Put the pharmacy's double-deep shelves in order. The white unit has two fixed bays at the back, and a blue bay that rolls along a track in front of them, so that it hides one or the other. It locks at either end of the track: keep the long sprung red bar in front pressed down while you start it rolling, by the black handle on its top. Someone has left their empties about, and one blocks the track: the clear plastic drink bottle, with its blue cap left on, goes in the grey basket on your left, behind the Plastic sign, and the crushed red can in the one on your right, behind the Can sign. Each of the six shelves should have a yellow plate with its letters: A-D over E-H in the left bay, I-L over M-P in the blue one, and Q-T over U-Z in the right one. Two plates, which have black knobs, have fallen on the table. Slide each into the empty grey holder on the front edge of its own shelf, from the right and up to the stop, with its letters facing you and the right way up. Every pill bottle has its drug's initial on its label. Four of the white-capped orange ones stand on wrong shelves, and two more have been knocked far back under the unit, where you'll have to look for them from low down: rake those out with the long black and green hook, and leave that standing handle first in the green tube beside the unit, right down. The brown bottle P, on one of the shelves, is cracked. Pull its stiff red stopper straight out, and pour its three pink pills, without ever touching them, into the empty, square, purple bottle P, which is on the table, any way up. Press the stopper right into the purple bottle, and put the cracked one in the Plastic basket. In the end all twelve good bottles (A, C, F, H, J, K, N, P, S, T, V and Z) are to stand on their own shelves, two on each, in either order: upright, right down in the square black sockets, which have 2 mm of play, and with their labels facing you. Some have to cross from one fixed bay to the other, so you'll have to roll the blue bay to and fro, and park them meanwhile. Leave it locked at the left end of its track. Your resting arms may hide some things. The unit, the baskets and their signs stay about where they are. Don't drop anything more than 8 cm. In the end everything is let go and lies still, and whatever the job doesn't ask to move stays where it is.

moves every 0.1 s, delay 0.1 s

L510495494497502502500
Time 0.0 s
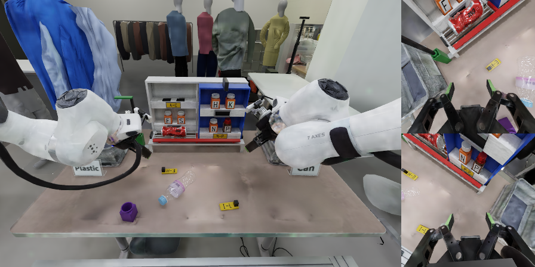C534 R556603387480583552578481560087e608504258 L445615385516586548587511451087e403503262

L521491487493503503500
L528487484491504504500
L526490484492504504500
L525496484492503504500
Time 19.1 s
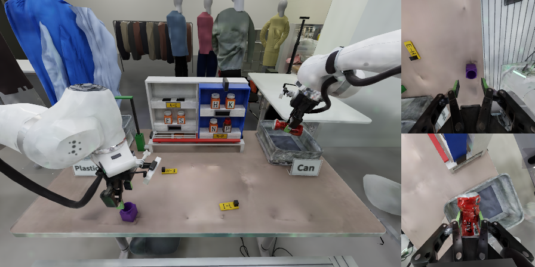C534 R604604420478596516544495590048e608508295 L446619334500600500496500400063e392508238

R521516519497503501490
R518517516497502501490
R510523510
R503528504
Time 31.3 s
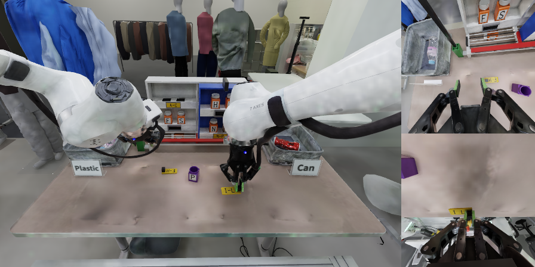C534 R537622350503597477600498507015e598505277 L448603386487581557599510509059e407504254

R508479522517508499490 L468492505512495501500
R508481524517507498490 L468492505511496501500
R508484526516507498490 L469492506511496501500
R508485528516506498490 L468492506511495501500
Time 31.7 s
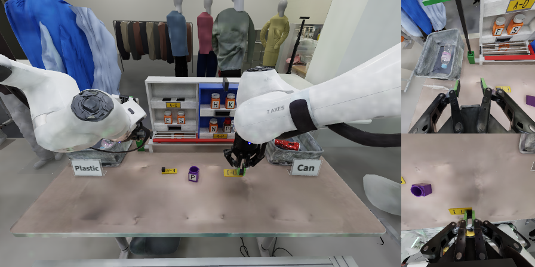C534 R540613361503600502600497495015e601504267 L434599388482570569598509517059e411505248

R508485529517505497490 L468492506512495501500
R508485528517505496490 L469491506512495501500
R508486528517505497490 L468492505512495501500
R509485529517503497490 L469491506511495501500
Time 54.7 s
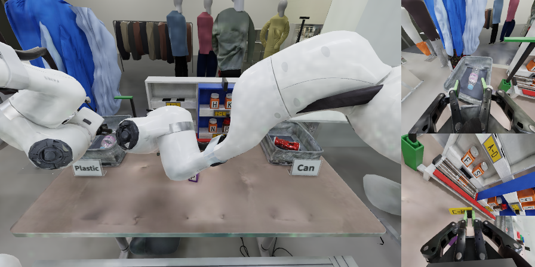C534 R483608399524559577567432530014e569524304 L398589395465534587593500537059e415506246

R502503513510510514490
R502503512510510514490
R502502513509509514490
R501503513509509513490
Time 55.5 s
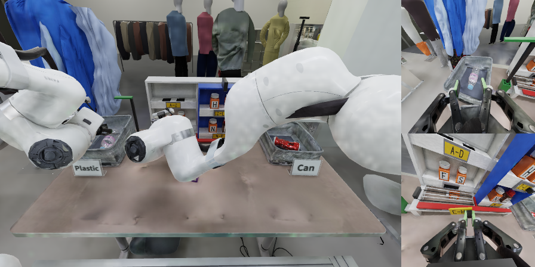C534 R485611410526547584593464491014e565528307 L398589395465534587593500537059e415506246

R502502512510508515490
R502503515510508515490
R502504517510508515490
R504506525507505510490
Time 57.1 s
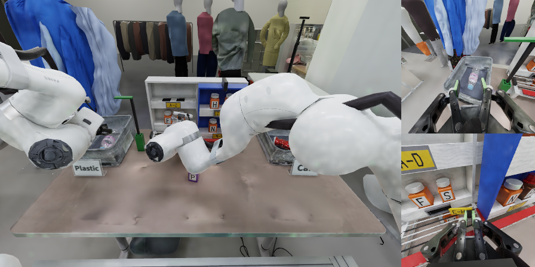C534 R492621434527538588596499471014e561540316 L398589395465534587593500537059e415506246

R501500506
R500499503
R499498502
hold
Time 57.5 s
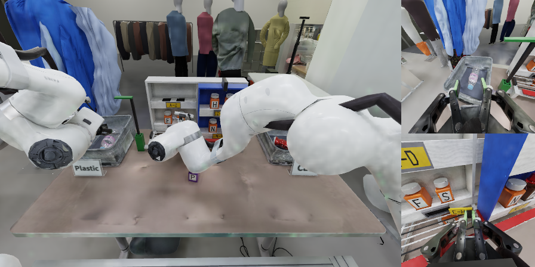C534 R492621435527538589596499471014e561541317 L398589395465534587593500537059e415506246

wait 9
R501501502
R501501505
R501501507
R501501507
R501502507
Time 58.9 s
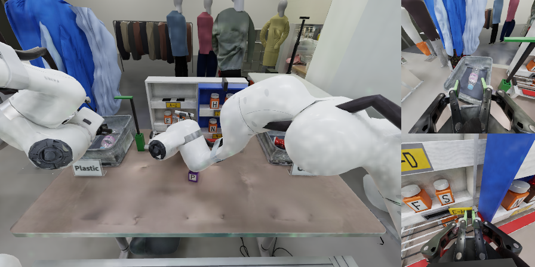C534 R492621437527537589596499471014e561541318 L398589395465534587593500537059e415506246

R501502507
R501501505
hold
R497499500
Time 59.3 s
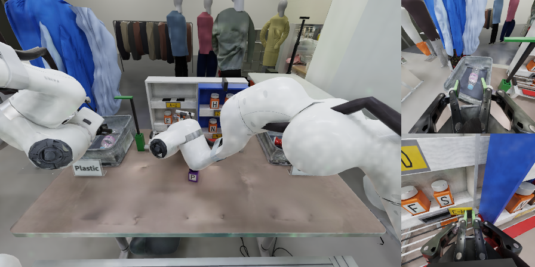C534 R493622440527537589596499471014e561543319 L398589395465534587593500537059e415506246

R495500500500497500490
R495500502500495500490
R497501503500494500490
R498499502500494501490
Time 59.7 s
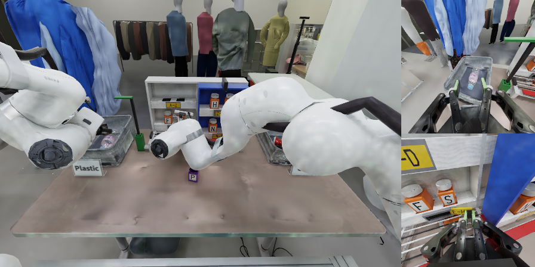C534 R491622440523538590597499475014e562542319 L398589395465534587593500537059e415506246

R497499502500493501490
R497499502500493500490
R496499502500493500490
R494500502500493500490
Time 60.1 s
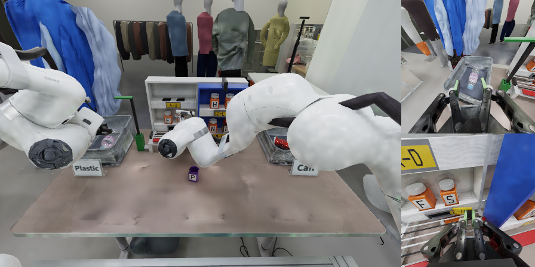C534 R490622441515538591599499484014e564540319 L398589395465534587593500537059e415506246

R492500502500493501490
R490499502500493501490
R489499502500494501490
R487499502500494501490
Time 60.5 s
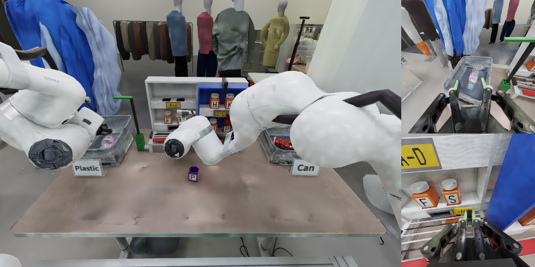C534 R489622442508538592600499491014e565540320 L398589395465534587593500537059e415506246

R486499502500493501490
R485499502500493501490
R488499501501495501490
R492500500
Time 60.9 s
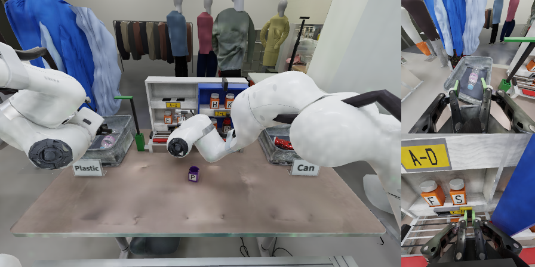C534 R485622443501538592600499499014e566540320 L398589395465534587593500537059e415506246

R493500500500498500490
R490500500
R489500500
R489500499
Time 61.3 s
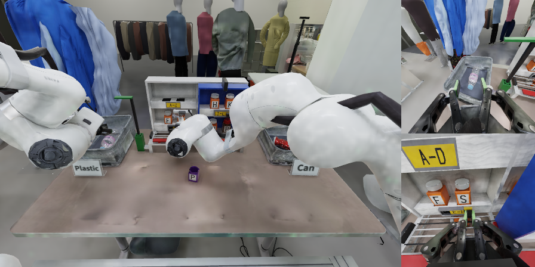C534 R482622443499538592600499502014e565541321 L398589395465534587593500537059e415506246

R491500499
R492500499
R492500499
R492500499
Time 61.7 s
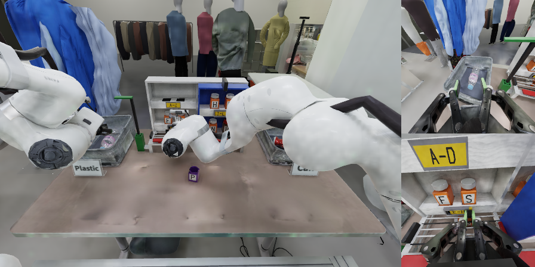C534 R479622443499538593600499502014e563543321 L398589395465534587593500537059e415506246

R492500499
R494500499
R497500499
R497500499
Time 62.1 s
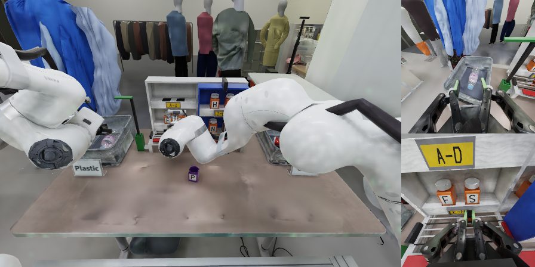C534 R477622443499538593600499501014e562545321 L398589395465534587593500537059e415506246

R497500499
R497500499
R497500499
R497500499
R497500499
R497500499
R497500499
R497500499
R497500499
R497500499
R498500499
R499500499
R500500499
R499499499500499501514
R499499498500499501510
R500499498500499501510
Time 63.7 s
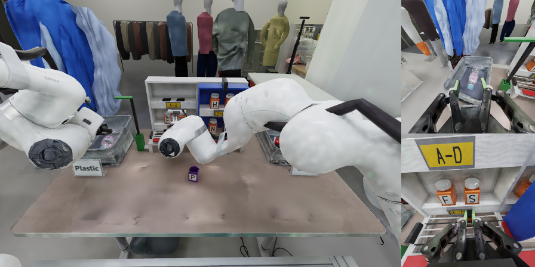C534 R477622443499538592600499502018e562545321 L398589395465534587593500537059e415506246

R503499500
R504495489
R504490477
R504487468
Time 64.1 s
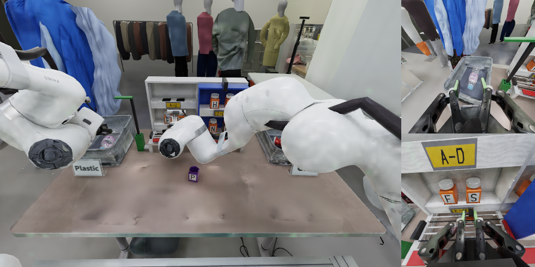C534 R476621440497538592600500503024e563543320 L398589395465534587593500537059e415506246

R505488469
R506492471
R506491471
R505489470
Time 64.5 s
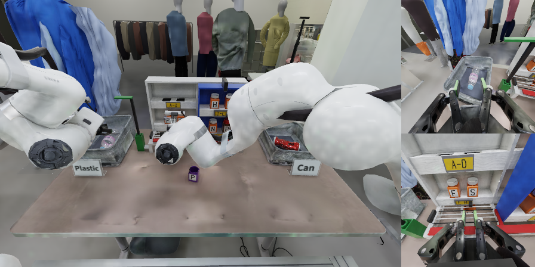C534 R476616427497538592600500503024e565533313 L398589395465534587593500537059e415506246

R505490473
R506494484
R508493496501501500532
R509488503502500500532
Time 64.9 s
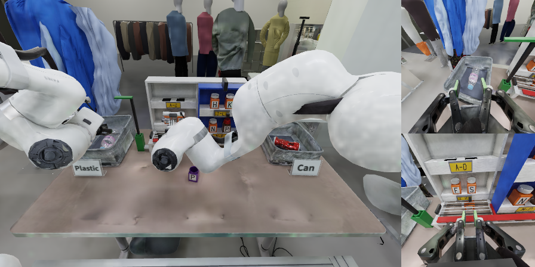C534 R477612418498538593600500503026e567527307 L398589395465534587593500537059e415506246

R507489507503500500529
R506495508502500500520
R504501509501500500511
R503500509
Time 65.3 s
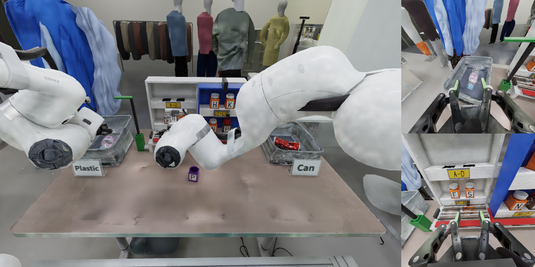C534 R479608421498535594600500503055e568526307 L398589395465534587593500537059e415506246

R503499508
R503500508
R502500508
R502500507
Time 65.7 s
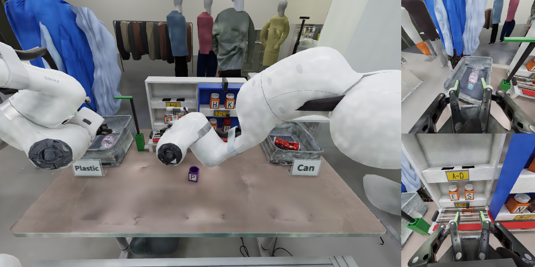C534 R479608424497535594600500503056e568527308 L398589395465534587593500537059e415506246

R502501504
R502501501
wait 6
R500501515
R500503530
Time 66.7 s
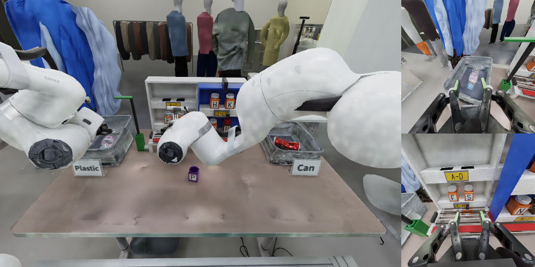C534 R480608425498535594600500503056e568528309 L398589395465534587593500537059e415506246

R498505534
R496506532
R495502531
R497503530
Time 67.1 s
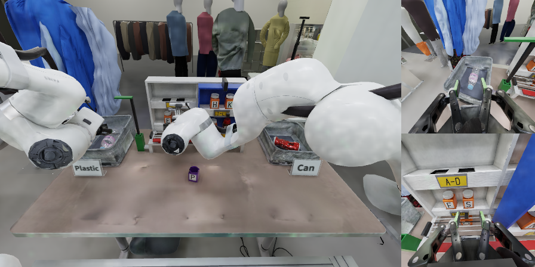C534 R480609438498534594600500503056e566534315 L398589395465534587593500537059e415506246

R498505527
R497503523
R496502522
R498504521
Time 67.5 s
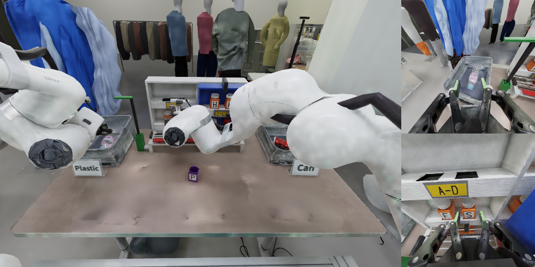C534 R480610449497534594600500503056e565542321 L398589395465534587593500537059e415506246

R499504516
R498502511
R498501505500500500460
R498500502500500500460
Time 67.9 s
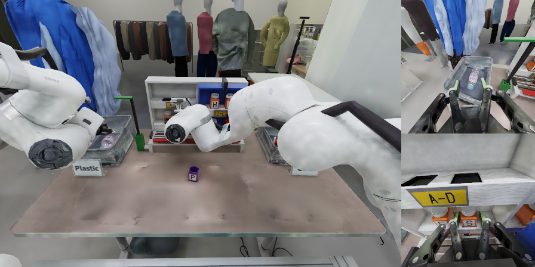C534 R479612455497534594600500503055e564547324 L398589395465534587593500537059e415506246

R499500501500500500460 Le495499499
R499500500500500500460 Le495499499
R499500500500500500461
R499500500500500500462
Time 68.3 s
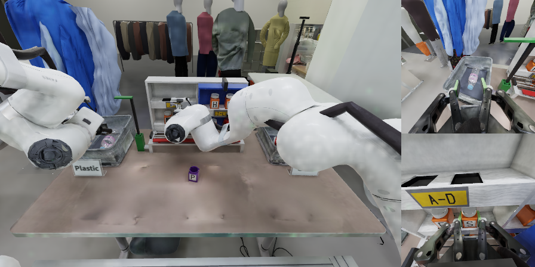C534 R479612455497534594600500503039e564547324 L398589395465534587593500537059e414506246

R499493500500500500462
R499485499
R501486487
R501493474
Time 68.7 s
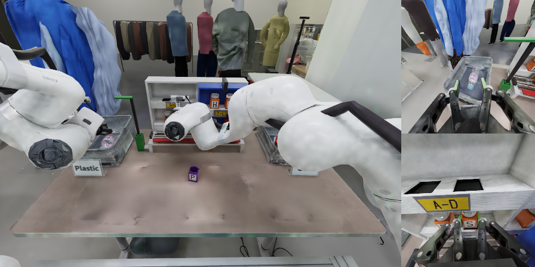C534 R479608455497534594600500503039e564546323 L398589395465534587593500537059e414506246

R503500464 L514498501500501500500
R503497465 L527496503500503500500
R504497466 L536494505501503500500
R504498467 L532494504501502500500
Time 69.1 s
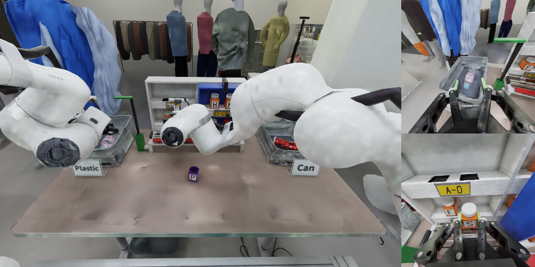C534 R479607440497535594600500503039e566535316 L407588396468534588594500535059e414506246

R503498466 L532496504500502500500
R503497466 L533495505500503500500
R503497466 L532495506
R504498466 L533495505500502500500
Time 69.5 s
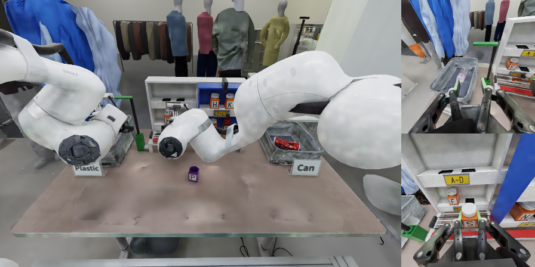C534 R479607428497535594600500503039e567529309 L419586398470534589595500532059e415506246

R508499467 L533496505500503500500e496498507
R513499468501502500490 L532495505e495498508
R523500477500504500490 L532496505499502500500
R529502483500505500490 L534495505499503500500
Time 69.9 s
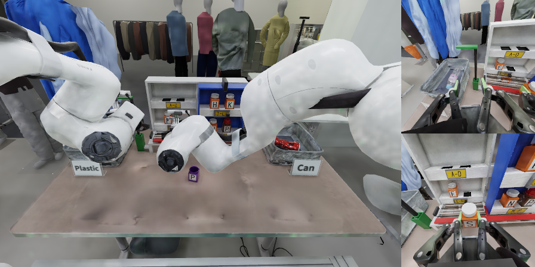C534 R483607415499534594600500501039e570522303 L433585399474534590596500528059e415506249

R534503492499505500490 L533494505
R535504495500504500490 L532495505501502500500
R535503497500504500490 L533496505500503500500
R534503496500505501490 L533495505500503500500
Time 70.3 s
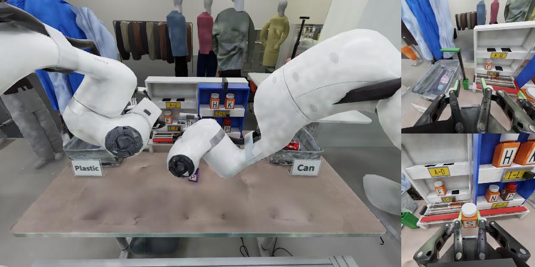C534 R497609412506535593600500494039e574518299 L447582401477534591597500524059e415505253

R533502497500505501490 L533494506500502500500
R533503497500505500490 L534495506500502500500
R534504497500504500490 L533496505500503500500
R534504496500504500490 L532495506
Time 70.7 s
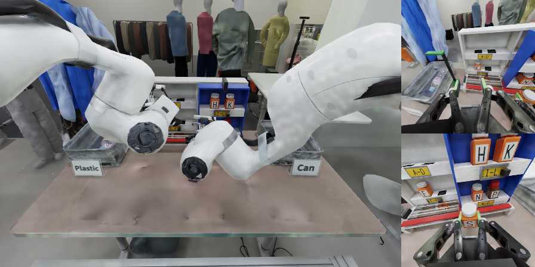C534 R510611411512536593599501487039e578515297 L461581403481534592598500520059e416505259

R534503496500504500490 L533494505500502500500
R533503497500504500490 L535495505500503500500
R533502497501504500490 L533495505500503500500
R534503497501504500490 L532495506500502500500
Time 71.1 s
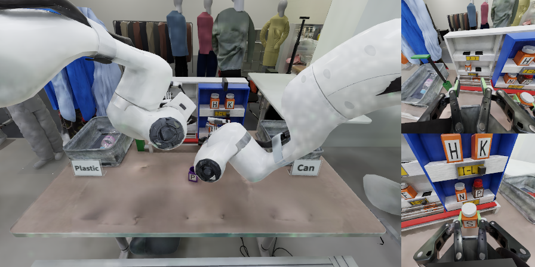C534 R524613411518536591598501480039e582512294 L475579405485535593599500516059e416505266

R534503496501504500490 L534494505500502500500
R533503497500504500490 L534494505501503500500
R533503497500504500490 L533494505501503500500
R533503497501504500490 L533495506500503500500
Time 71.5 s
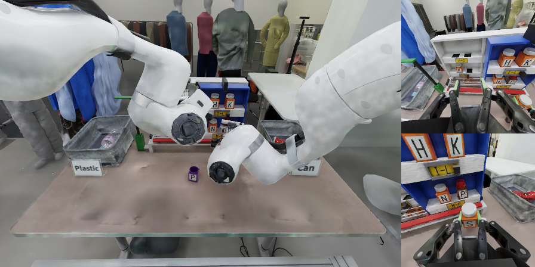C534 R539615410524536590596501474039e586510292 L489577406488534593599500513059e417505274

R532504497501503500490 L534494507
R532505497501503499490 L534494506500502500500
R532507497501503499490 L534495506501503500500
R532508497501504500490 L534494506501503500500
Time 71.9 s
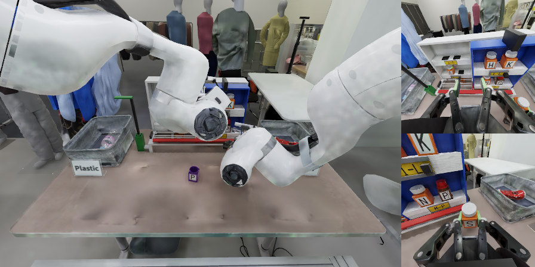C534 R552618409530536589595500468039e589509291 L503575408491535593600500509059e418508284

R530511497501504500490 L533496509500503500500
R528513498501503499490 L533496510
R516509498 L519497507
R512510499501502500490 L513502511501502500500
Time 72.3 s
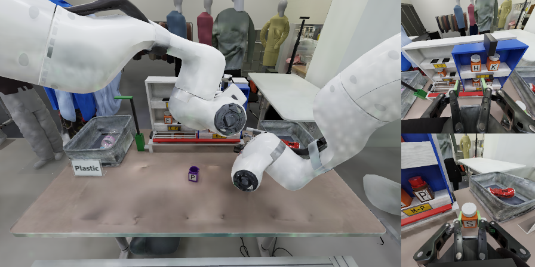C534 R564623408535535587593500463039e590509292 L516574411494535593600500506059e421512294

R512510499 L511504514501503499500
R516513499500502499490 L513506517
R509506500 L508503510
R503505500 L504497502
